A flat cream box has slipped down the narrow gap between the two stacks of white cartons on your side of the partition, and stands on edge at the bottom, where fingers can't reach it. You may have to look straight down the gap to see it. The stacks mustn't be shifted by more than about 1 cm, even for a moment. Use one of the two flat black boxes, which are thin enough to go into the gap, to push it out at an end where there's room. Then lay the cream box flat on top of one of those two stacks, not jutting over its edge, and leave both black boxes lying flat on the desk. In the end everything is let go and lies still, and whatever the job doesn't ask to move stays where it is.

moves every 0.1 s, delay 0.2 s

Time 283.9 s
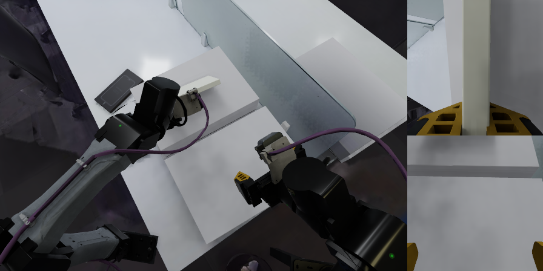C568 R522623288460565565585500553093 L465637335501564577530573438010

L502511512506495500500
L498508509501496500514
L495506507497496501512
L494504508493496499520
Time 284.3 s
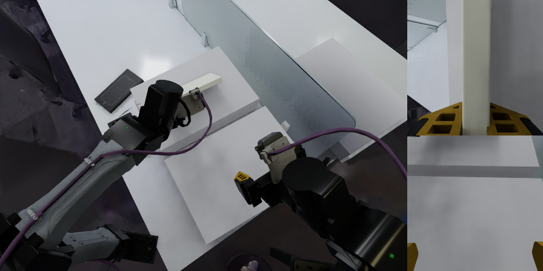C568 R522623288460565565585500553093 L466639336501562578532574441015

L495501509491496496513
L496499510489496493520
L497502507487497491513
L500508504484498491513
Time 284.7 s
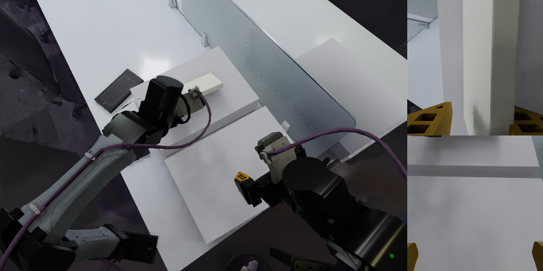C568 R522623288460565565585500553093 L464639337501568573534569436041

L501512501483498490507
L506511490488498494500
L509508479493498497500
L514504473497499499500
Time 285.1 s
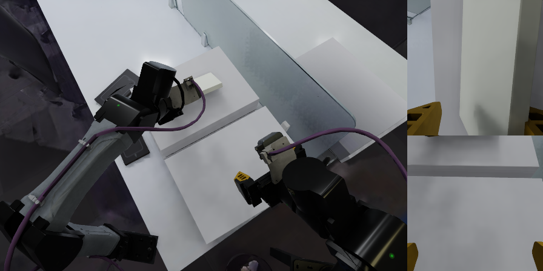C568 R522623288460565565585500553093 L464640337506578562540555427054

L516501470
L513482469502497499500
L509466472505495499500
L506457479503494502500
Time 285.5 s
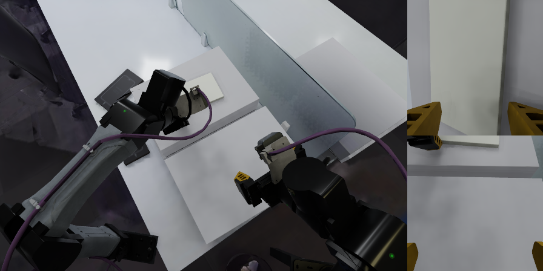C568 R522623288460565565585500553093 L470642327510581558539551423054

L507451485502494503500
L501461496503494502500
L497484503503495502500
L493506505500495504500
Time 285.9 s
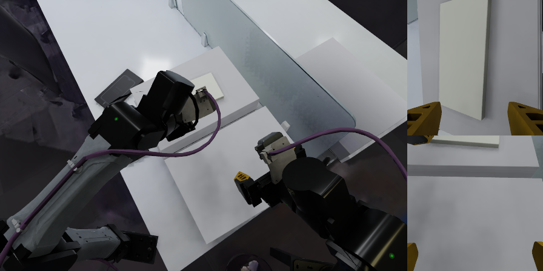C568 R522623288460565565585500553093 L476625321513578561541552425054

L495508506501496504500
L496508507501496504500
L496508507501496504500
L496507507501496504500
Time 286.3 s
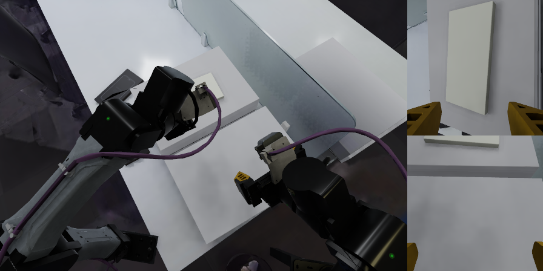C568 R522623288460565565585500553093 L475625320512579561541552425054

L496507507501496504500
L496507507501496504500
L496507507501496504500
L496507507501496504500
L497507507501497503500
L498505505501498502500
L499503503
L500500503
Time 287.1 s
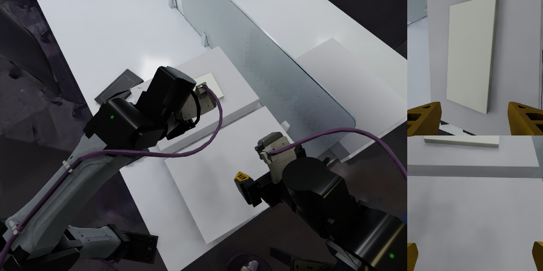C568 R522623288460565565585500553093 L474626321509579561541553426054

L501500503
L501499503
L501499503
L501499503
L501499503
L501500503
L501499503
L501499503
L501499503
L501499503
L501499503
L502498503
L502498503
L502498503
L502498503
L502498503
L502498503
L502498503
L502498503
L502498503
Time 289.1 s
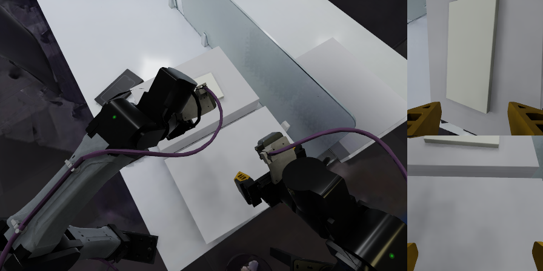C568 R522623288460565565585500553093 L474627321508579561541554426054

done
